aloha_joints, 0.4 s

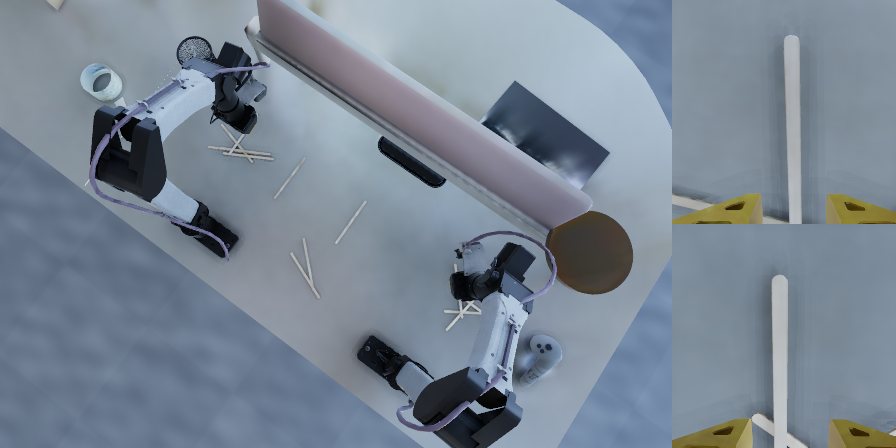R joints -3 94 56 -51 0 -44, 274 -323 46, 3 0 -100, 66 -75 2, 26. L joints 14 97 61 -52 1 11, 283 379 49, 3 0 -100, 4 -100 0, 22. Camera 124 -43 964, 9 7 -99, 58 -81 -1
[0.241, 1.690, 1.056, -0.912, 0.010, 0.196, 0.23, -0.050, 1.636, 0.980, -0.894, 0.004, -0.768, 0.28]

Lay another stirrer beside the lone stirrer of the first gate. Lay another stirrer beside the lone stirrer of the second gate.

[0.241, 1.753, 0.993, -0.838, 0.013, 0.179, 0.24, -0.048, 1.696, 0.928, -0.822, 0.011, -0.752, 0.29]
